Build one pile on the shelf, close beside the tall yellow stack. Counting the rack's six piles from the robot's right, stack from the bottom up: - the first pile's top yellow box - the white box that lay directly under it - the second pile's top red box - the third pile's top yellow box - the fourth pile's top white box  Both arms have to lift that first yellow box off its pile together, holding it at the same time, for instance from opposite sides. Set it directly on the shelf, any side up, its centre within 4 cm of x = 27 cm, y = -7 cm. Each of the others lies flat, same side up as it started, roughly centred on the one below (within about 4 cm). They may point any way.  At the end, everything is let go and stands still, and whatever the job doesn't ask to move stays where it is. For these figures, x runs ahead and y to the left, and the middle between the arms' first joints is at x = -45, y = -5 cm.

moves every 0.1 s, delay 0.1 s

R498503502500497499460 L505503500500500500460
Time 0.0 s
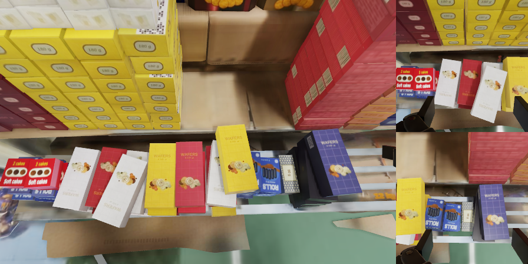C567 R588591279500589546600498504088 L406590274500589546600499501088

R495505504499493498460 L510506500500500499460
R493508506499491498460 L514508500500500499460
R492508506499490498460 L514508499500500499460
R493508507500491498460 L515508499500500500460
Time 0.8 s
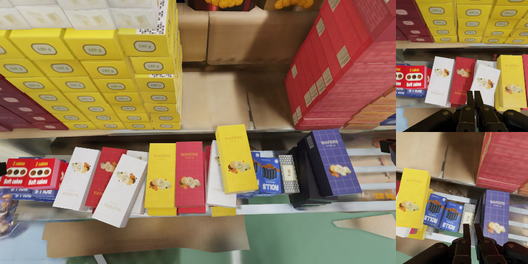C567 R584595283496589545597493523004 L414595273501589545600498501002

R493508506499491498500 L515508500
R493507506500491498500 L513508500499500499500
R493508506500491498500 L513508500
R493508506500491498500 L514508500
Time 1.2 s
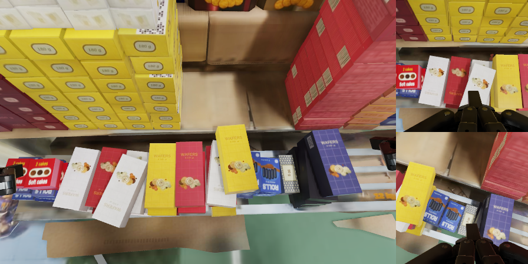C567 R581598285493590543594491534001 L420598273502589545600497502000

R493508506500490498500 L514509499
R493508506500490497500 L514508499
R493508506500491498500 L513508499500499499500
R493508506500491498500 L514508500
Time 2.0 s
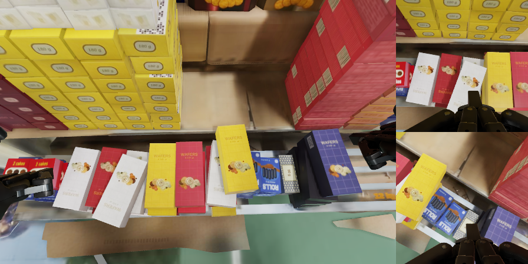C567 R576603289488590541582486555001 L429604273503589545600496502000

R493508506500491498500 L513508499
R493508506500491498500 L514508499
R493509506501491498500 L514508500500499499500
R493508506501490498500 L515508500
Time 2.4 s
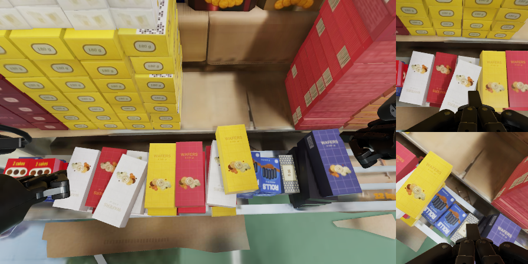C567 R574606291486591540576484564001 L434607272504589545600495502000

R493507506501491498500 L513508500
R493507506500491498500 L513508500
R493507506501491498500 L513509500500500499500
R492509506500490498500 L514509500
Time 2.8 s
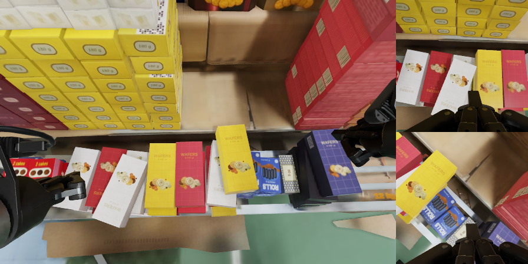C567 R571608294484591539567481571001 L439609272504589545600494503000

R492508506501490499500 L514509500
R493508506500491499500 L513508500500499499500
R494507506501491499500 L513508500
R493508506501491498500 L514508500
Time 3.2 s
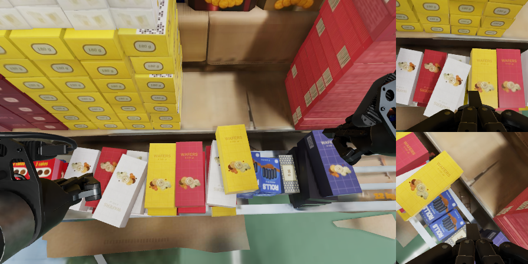C567 R569611296481591538558480579001 L444612272505589545600492504000

R493507506502491498500 L515509500500500499500
R492508506501491498500 L514509500
R493508505501491498500 L513509500
R493507506501491499500 L513508500
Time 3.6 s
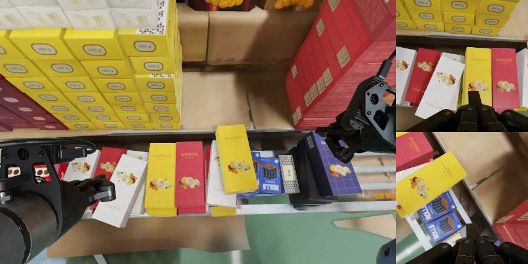C567 R567614298479591537548477584001 L449615272506589545600491504000

R493507506501490499500 L514509499500500499500
R493508506501490499500 L514509499
R492508506501490498500 L514509500501499498500
R493506506502492499500 L513508500
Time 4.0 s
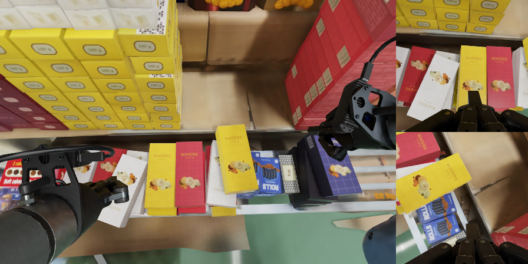C567 R564617300476591535537475589001 L454618272507589545599490504000

R493508506501491499500 L513508500
R493507506502491499500 L514508500
R493508506501490498500 L514509500
R492507506502491498500 L514509500500500499500
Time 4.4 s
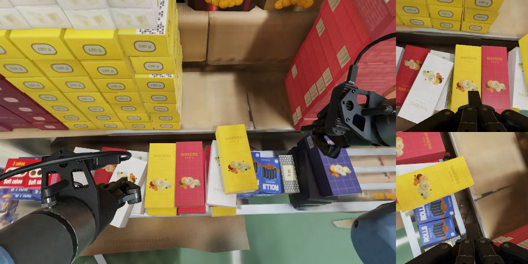C567 R562619302474590534527473592001 L459621272508588546599489505000

R493508506501491499500 L513509499
R492507506502491499500 L513508500500499498500
R493508506502491499500 L514508500
R492507506502491499500 L514509500
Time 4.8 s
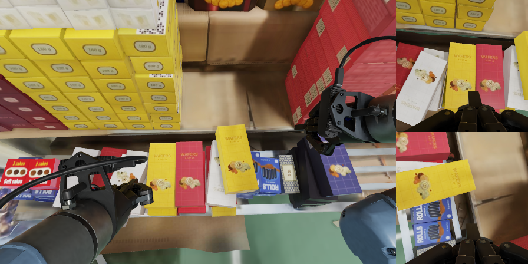C567 R559622304472590533516471594001 L464624272509588546599488505000

R493508506502490499500 L515509499
R493507506502491499500 L513509499500500499500
R493506506502491499500 L513508500
R493507506502491499500 L513509500501499498500
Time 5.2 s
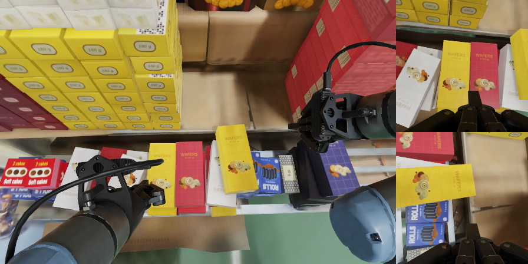C567 R557625306469590532505468595001 L469627271509588546599487505000

R493508506502490499500 L515509500
R493507507502491499500 L515509500
R493507506502492499500 L513508500
R493507506502491499500 L513508500500500499500
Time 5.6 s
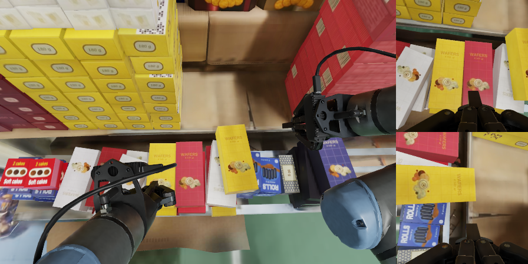C567 R554628308467590530493466594001 L474630271510588547599485506000

R492507506503491499500 L513508499
R492508506502490499500 L515509500500500498500
R492507507503491499500 L515509499
R493507506502491500500 L513509500500499498500
